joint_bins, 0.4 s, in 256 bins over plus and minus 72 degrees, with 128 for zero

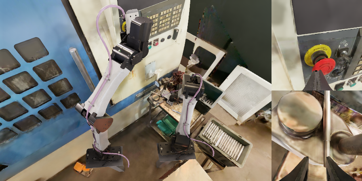R joints -18 139 58 13 -34 -74, 412 -242 62, 48 44 -76, 83 -50 24, 22. L joints -42 104 135 -46 -52 -13, 413 11 698, 97 18 -16, 19 -98 2, 0. Camera -145 14 1046, 56 -2 -83, -8 -100 -3

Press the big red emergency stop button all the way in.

129 130 129 130 129 130 0 132 131 131 128 131 129 0
